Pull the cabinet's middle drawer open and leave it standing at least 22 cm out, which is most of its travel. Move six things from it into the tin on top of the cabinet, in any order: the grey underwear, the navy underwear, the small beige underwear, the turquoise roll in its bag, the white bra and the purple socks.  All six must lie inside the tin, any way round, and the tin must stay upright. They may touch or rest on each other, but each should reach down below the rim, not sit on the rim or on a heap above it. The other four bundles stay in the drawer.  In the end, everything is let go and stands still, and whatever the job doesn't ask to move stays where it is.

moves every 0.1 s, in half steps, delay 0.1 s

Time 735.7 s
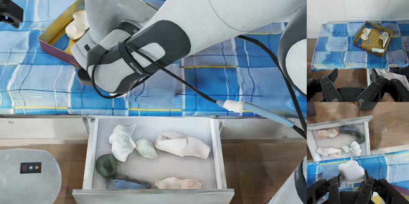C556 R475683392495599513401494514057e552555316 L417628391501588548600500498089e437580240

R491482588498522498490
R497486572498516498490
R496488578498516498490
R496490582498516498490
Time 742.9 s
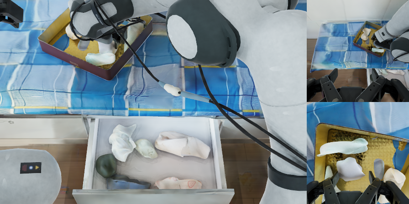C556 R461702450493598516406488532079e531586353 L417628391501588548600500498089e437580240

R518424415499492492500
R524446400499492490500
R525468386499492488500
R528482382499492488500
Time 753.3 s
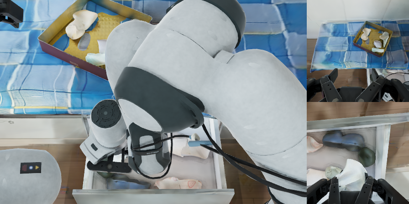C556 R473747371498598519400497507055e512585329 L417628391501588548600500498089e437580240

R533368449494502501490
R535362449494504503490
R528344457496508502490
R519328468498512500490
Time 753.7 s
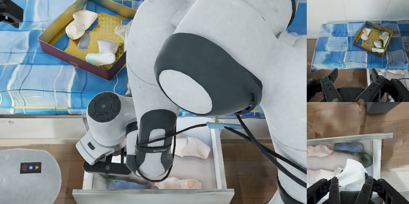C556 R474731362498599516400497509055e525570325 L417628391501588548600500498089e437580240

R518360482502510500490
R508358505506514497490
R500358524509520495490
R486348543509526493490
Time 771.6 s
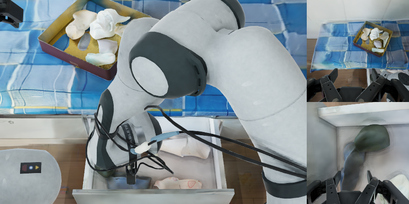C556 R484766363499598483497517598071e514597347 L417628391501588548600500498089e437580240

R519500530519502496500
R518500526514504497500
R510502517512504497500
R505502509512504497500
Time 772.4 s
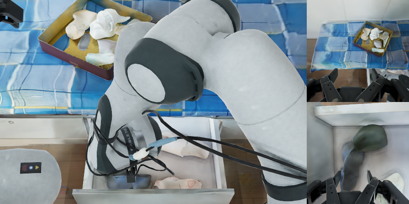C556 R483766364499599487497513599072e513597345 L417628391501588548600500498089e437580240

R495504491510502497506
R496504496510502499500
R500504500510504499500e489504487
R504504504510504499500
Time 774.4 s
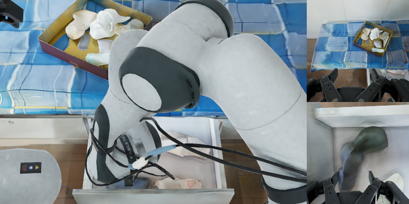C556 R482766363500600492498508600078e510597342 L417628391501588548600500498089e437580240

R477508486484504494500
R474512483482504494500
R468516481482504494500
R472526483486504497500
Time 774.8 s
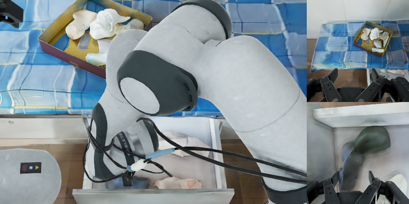C556 R482767362503599487500513599078e510597341 L417628391501588548600500498089e437580240

R474534483490504499500
R477542484494502499500
R477548484494502499500
R478550482494502499500
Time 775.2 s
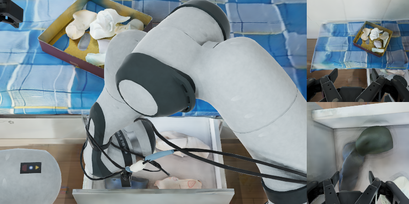C556 R481768362504599485501515599079e509598341 L417628391501588548600500498089e437580240

R478552482
R478552482
R478552482
R478552482
R478552482
R478552482496502502460
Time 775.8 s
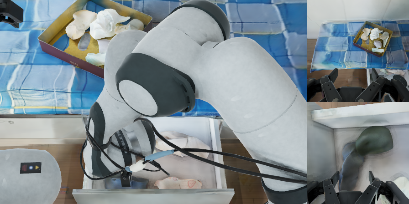C556 R481768362504599485501515599079e509598341 L417628391501588548600500498089e437580240

R478552482496502502460
R480552482496502502460
R479556484496502500460e483552514
R479560484496502500460
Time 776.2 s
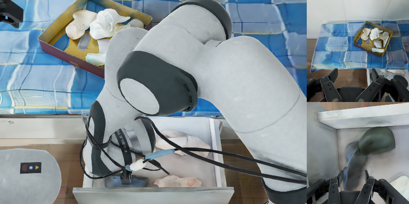C556 R481766361504599484501516599054e510597341 L417628391501588548600500498089e437580240

R481564486498504500460
R483564484496504500460e480560518
R484564480496502500465
R484564476496502500469e480558518
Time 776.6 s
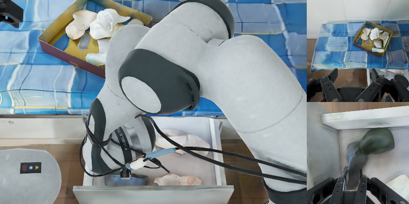C556 R481765363503599485501515599027e510596341 L417628391501588548600500498089e437580240

R485564472494502499478
R485564470494502499483
R485562464494500499488e480556516
R486562462492500499500
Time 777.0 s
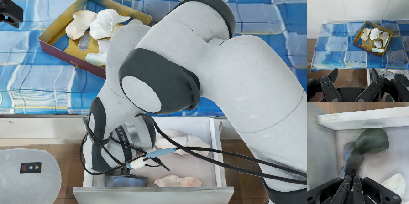C556 R481764364503599485501515599000e510595341 L417628391501588548600500498089e437580240

R485560464494500499500
R486558462492500499500e481550514
R486558462492500499500
R485556464494502499500
R485556464494502499500
R485556464494500499500
R485556464494500499500
R487556465494500499500
R485556464494500499500
R487556465494500499500
R487556465494500499500
R487556465494500499500
R487556465494500499500
R490538461490500499500
R492518457488500499500
R497496453486498499500
R501472448482496496500
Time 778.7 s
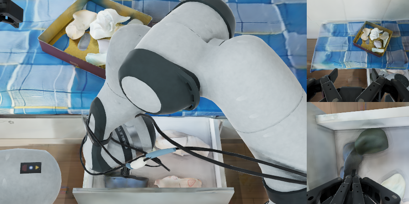C556 R481764364503599485501515599000e511595341 L417628391501588548600500498089e437580240

R503444448480496496500
R505416450480496498500
R504384460482496498500
R503358472484496500500
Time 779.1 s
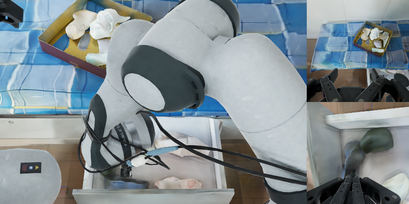C556 R481760360505598479500521598000e512591339 L417628391501588548600500498089e437580240

R502340482486498501500
R504332484486498503500
R504326480486500503500e602384448
R502324478486500503500
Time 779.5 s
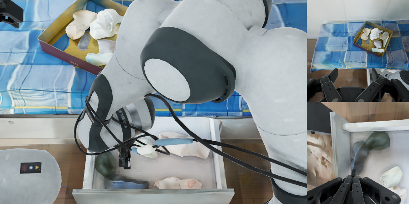C556 R481742359506596474498526597000e520579334 L417628391501588548600500498089e437580240

R502320476488500503500
R504318480488502503500
R495322491489502505500
R484326502491502507500
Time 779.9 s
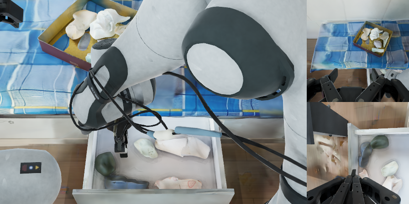C556 R480720358505595469498531595000e532566327 L417628391501588548600500498089e437580240

R460338522495502510500
R440348540499502510500
R423364565501502512500
R416380580503502512500
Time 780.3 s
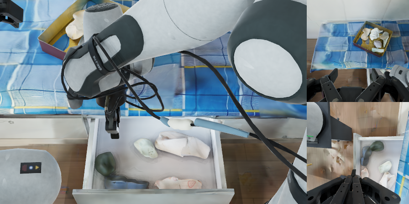C556 R474699363501595469498531595000e542560321 L417628391501588548600500498089e437580240

R425408587503502510500
R437432586505502507500
R443452585504500504500
R456470562
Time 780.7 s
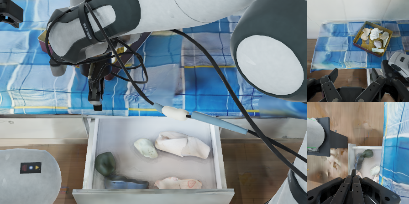C556 R464686376494597475499525597000e543560322 L417628391501588548600500498089e437580240

R457478564502500502500
R457480570504500504500
R452476582506500505500
R459478568
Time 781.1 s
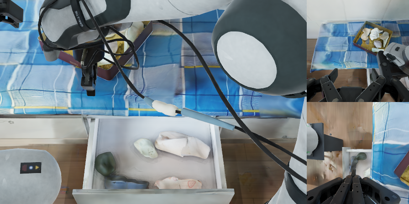C556 R459684386493597478499522598000e539562326 L417628391501588548600500498089e437580240

R457480572504500504500
R456482576506498505500
R453482586506498505500
R459484570504498504500
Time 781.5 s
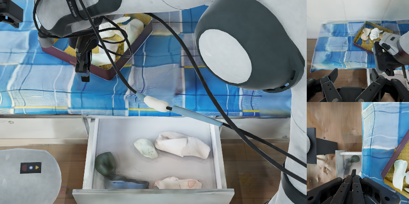C556 R454683397491598483500517599000e535566330 L417628391501588548600500498089e437580240

R459488572506498505500
R458488578506498505500e481536546
R455488588507498507500e479542550
R459488572505500507500
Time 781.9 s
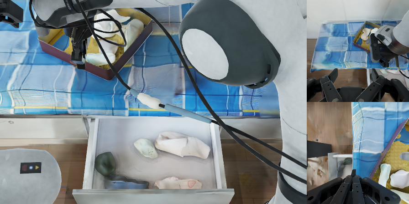C556 R450683408490599488501512599000e532570334 L417628391501588548600500498089e437580240

R456490576505500507500
R452490580507500507500
R447490589509500509500
R453490574507500509500
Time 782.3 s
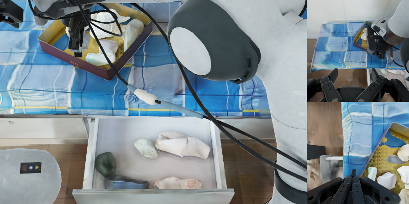C556 R446683419488599493501507600000e529575339 L417628391501588548600500498089e437580240

R454490578507500509500
R451490586507500507500
R448490595509500509500
R456490580507500507500
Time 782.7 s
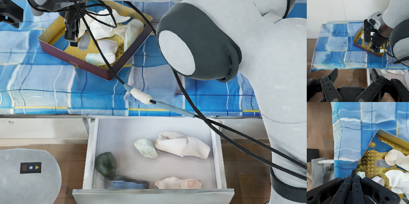C556 R442683430486599498502503600000e526581344 L417628391501588548600500498089e437580240

R460492574507500507500
R463492567506500505500
R466488561506500505500
R468488555
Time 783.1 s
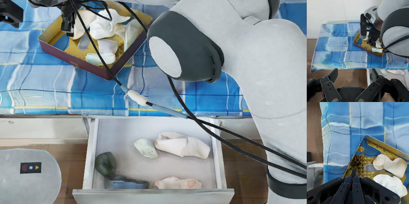C556 R437684441484599503503497600000e523588349 L417628391501588548600500498089e437580240

R473488546502500504500
R478488536
R483490528
R486490525498500504500
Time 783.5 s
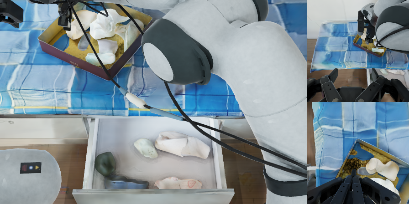C556 R434684447483598506503494600000e521594352 L417628391501588548600500498089e437580240

R488490523
R490492521
R490492519498498502500
R491490513
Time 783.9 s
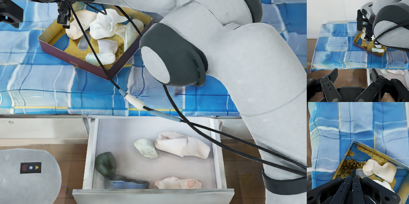C556 R433685450482598507504493600000e520598353 L417628391501588548600500498089e437580240

R493488507
R496486504
R498484502
R498482500
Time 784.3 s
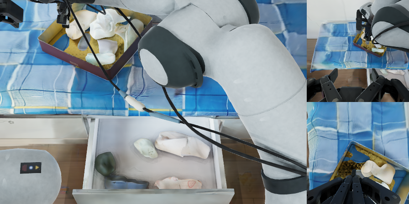C556 R432686451482598508504492600000e519600354 L417628391501588548600500498089e437580240

R498484500
R498486500
R498492500
R496498498
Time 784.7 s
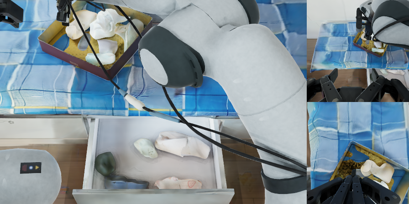C556 R433684452482598507503493600000e520600355 L417628391501588548600500498089e437580240

R494502497
R496502496
R496500498
hold
